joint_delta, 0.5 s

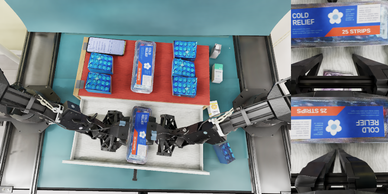R joints 19 17 30 -40 20 60, -102 -36 25, 6 50 -86, 99 -10 1, 0. L joints -18 9 44 40 9 -50, -96 91 26, -5 -51 -86, -99 11 -1, 63. Camera -163 5 806, 28 0 -96, 2 -100 1

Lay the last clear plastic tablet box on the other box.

R499498496495497505500 L503499497524498468501
